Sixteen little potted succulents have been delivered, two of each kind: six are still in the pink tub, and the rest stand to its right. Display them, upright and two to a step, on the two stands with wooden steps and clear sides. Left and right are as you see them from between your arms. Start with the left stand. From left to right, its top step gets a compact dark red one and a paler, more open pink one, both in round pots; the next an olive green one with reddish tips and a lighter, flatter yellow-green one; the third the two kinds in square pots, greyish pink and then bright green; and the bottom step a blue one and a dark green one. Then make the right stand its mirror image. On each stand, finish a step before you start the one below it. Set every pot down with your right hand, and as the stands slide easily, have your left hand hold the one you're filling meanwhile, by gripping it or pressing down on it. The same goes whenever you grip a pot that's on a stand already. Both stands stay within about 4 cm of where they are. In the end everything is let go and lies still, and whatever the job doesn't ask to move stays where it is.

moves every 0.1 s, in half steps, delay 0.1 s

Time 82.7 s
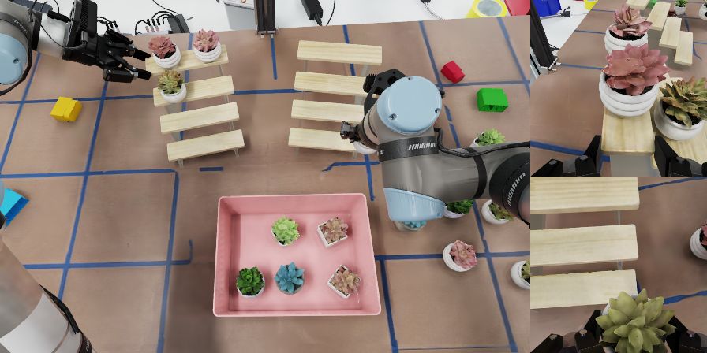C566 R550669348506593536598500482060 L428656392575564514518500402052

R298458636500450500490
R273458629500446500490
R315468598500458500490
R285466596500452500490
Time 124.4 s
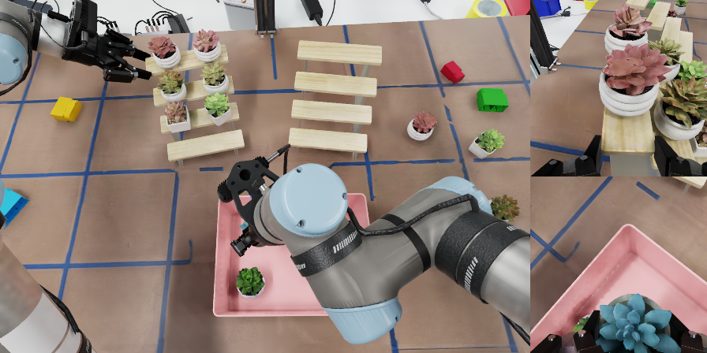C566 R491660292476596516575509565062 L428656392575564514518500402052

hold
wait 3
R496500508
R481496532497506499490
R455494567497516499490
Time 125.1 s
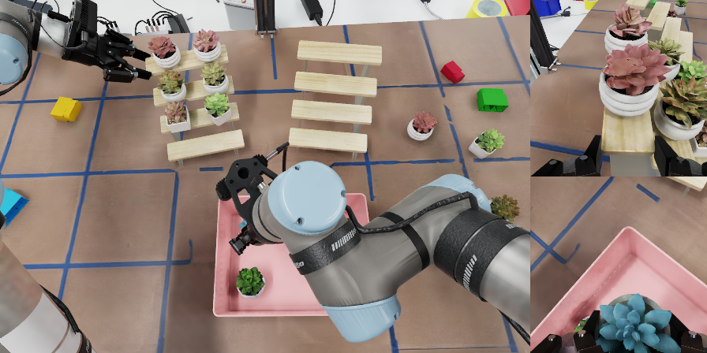C566 R491660292476596516575509565062 L428656392575564514518500402052

R427494610497526499490
R395498648497536499490
R369508678499544498490
R350522697499550498490
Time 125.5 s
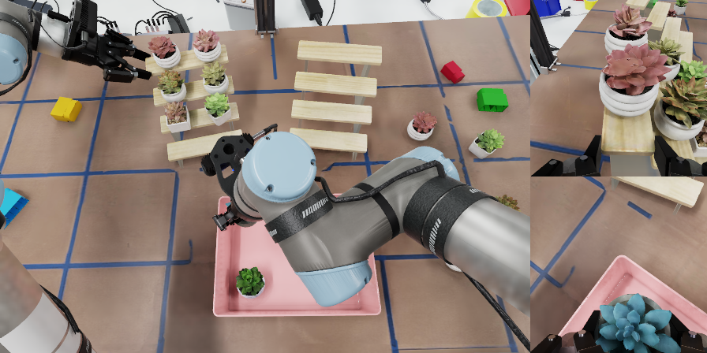C566 R483659304478596517581509558061 L428656392575564514518500402052

R336538701499554498490
R373536653500542500490
R373548645500542500490
R377556633503542501490
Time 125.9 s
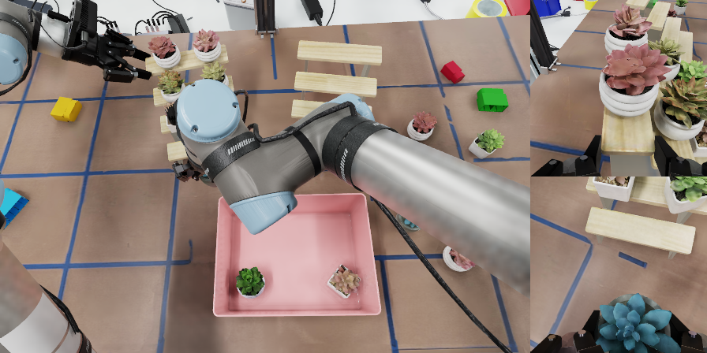C566 R465662327482596521591508540061 L428656392575564514518500402052

R379564626503540501490
R391564610503538501490
R414554585503528501490
R444538554500520500490
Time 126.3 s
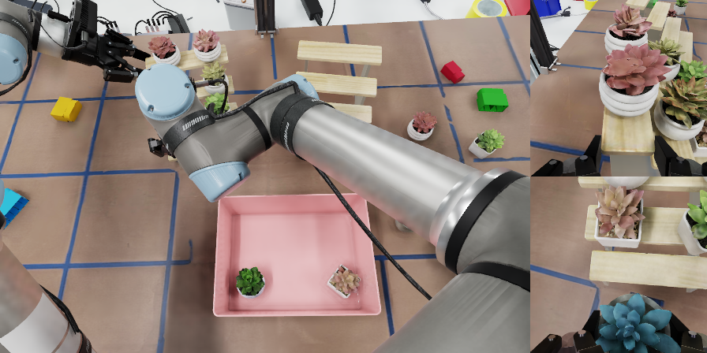C566 R451669342485596524596509525061 L428656392575564514518500402052

R468524531500512500490
R484512516500506500490
R492506507
R497504503
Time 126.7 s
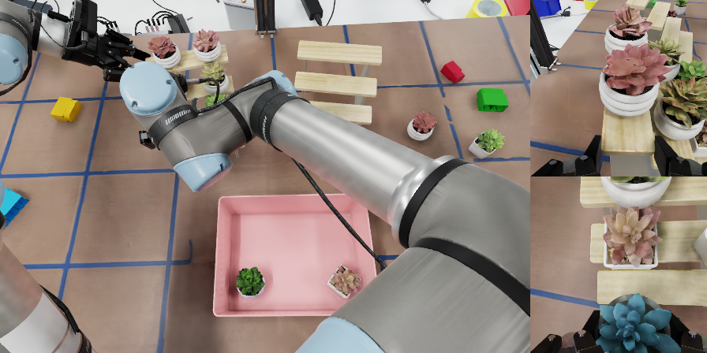C566 R446672347487596525598509519061 L428656392575564514518500402052

hold
hold
hold
hold
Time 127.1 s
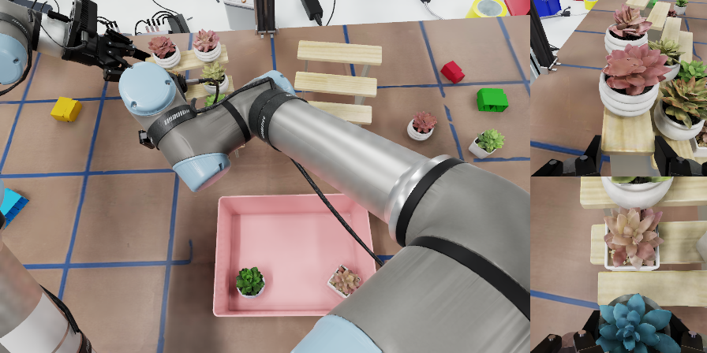C566 R445673347487596525598509518061 L428656392575564514518500402052

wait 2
R496508508
R494518513
R489528518
R487532523
R488536527
R488534527
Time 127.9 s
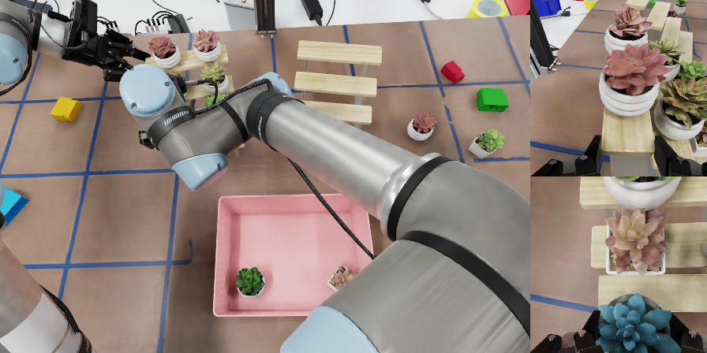C566 R444675349487596525598509518061 L428656392575564514518500402052

R491534524
R494532521
R497526516
R497520511
